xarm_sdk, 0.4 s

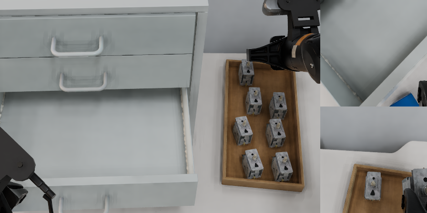R 598 -231 125, 70 4 -72, 6 -100 1, 25. L 284 167 204, 54 -26 -80, -65 -73 -20, 2. Camera -1 -3 765, 60 -1 -80, -1 -100 1
right.set_servo_cartesian([598.3, -231.3, 125.4, 179.3, -44.2, 4.2])
right.set_gripper_position(215)
left.set_servo_cartesian([283.9, 167.0, 204.4, -166.0, -34.4, -49.7])
left.set_gripper_position(18)

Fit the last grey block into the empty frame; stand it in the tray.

right.set_servo_cartesian([608.5, -243.2, 112.6, 179.7, -41.6, -0.8])
right.set_gripper_position(0)
left.set_servo_cartesian([278.5, 177.6, 180.4, -174.9, -35.6, -33.3])
left.set_gripper_position(11)
